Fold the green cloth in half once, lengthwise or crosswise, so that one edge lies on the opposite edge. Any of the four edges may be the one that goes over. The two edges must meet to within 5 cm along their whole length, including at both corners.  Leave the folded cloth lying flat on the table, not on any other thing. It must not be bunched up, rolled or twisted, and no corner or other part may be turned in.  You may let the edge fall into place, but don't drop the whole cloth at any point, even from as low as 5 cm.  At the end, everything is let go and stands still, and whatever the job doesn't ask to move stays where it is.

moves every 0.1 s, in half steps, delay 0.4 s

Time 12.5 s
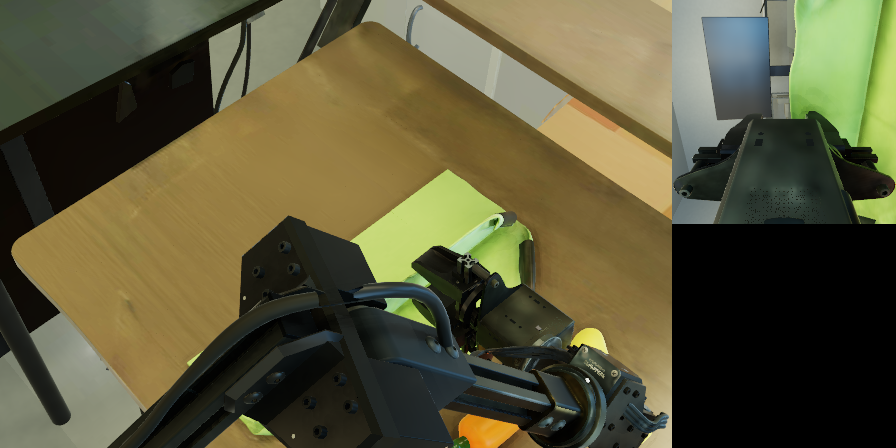C552 R517631342436514575492401511038

R552404439471502469507
R548394445471502469500
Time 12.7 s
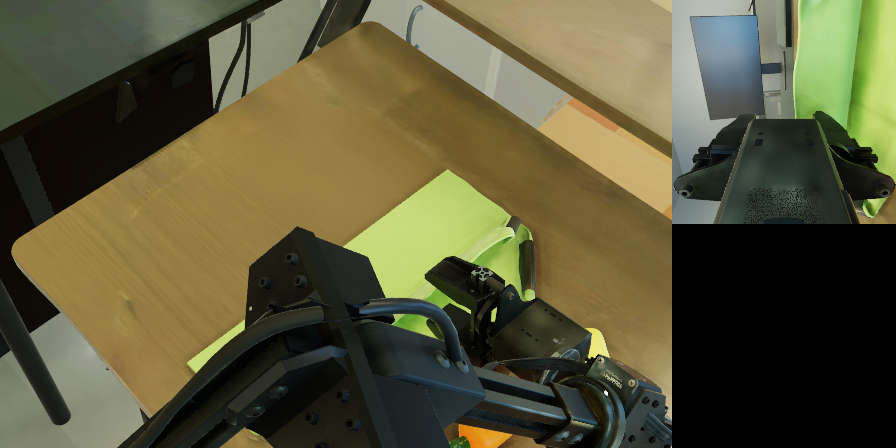C552 R521631337437522574489402519044

R526430471485500480500
R508470493496500489500
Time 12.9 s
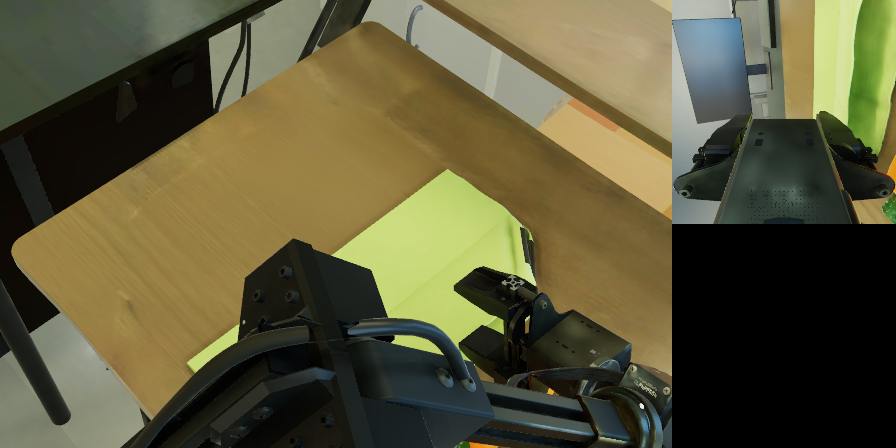C552 R526625331438534571482406528055

R497494499
R498496501
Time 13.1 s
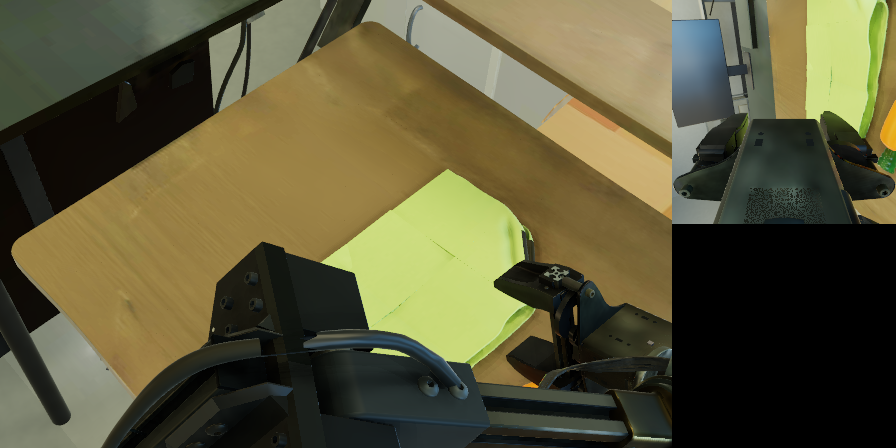C552 R531615325442546567474411538055

hold
hold
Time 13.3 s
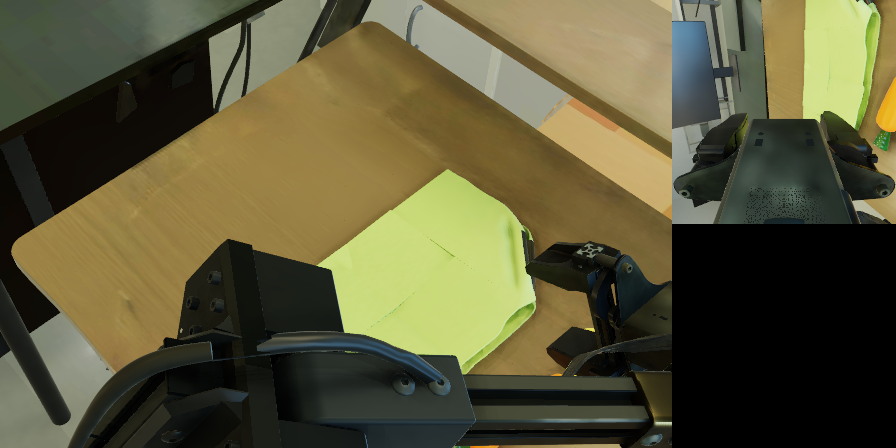C552 R532611324445549567469413539055

hold
hold
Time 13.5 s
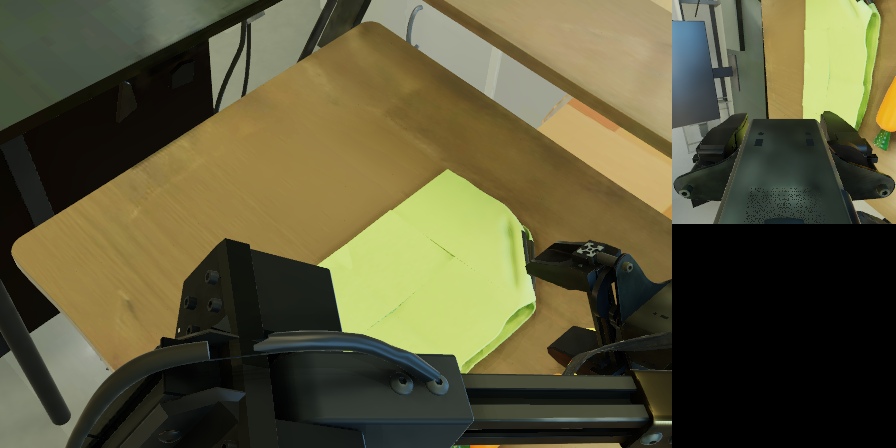C552 R532611324445550567469413539055

hold
hold
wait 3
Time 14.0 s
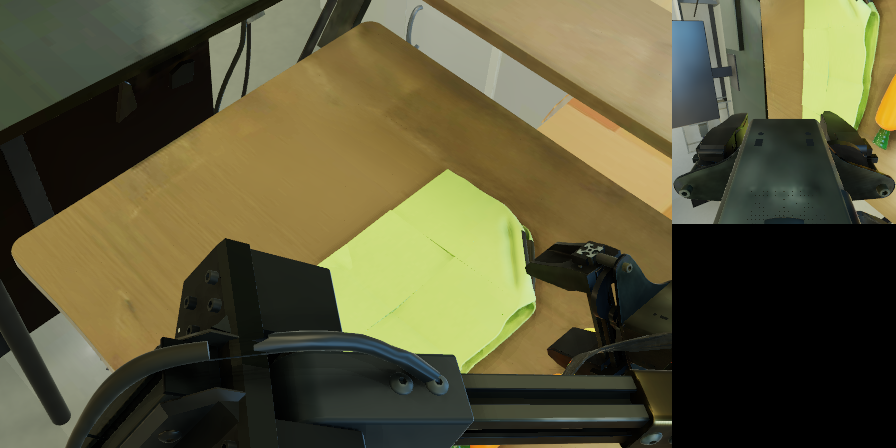C552 R532611324445550567469413539055

hold
hold
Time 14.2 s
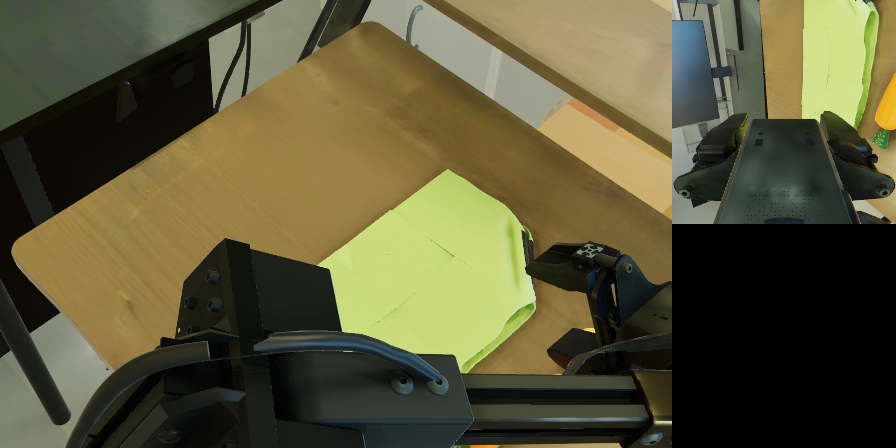C552 R532611324445550567469413540055

hold
hold
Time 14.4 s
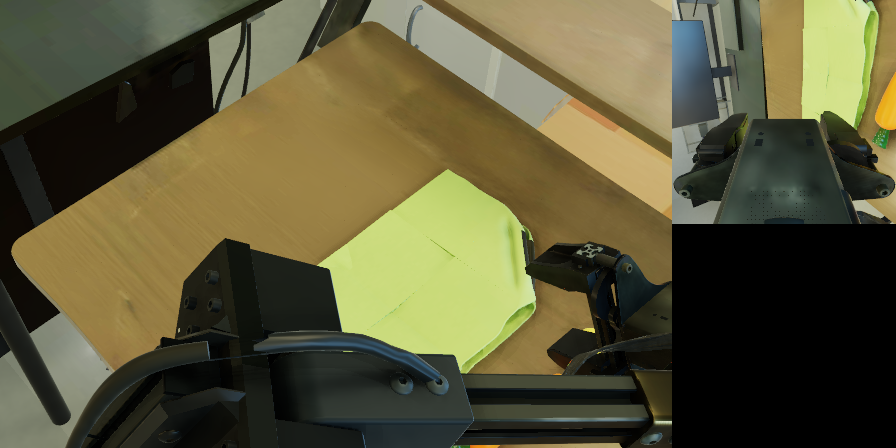C552 R532611324445550566469413540055

hold
hold
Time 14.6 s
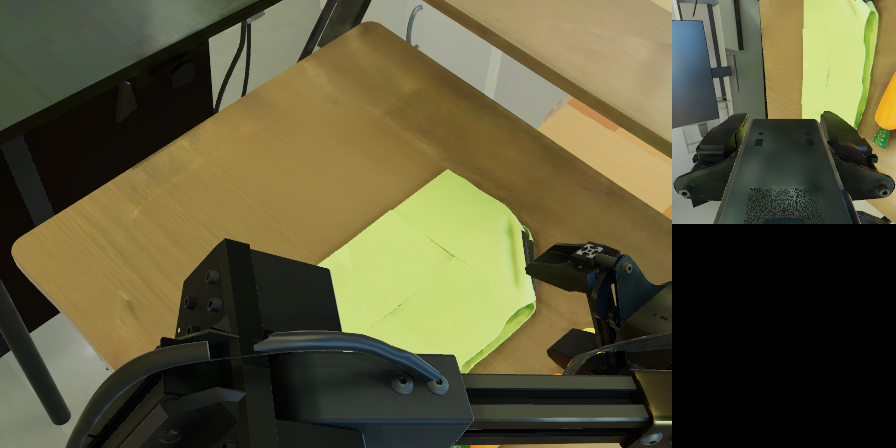C552 R532611324445550566469414540055

done
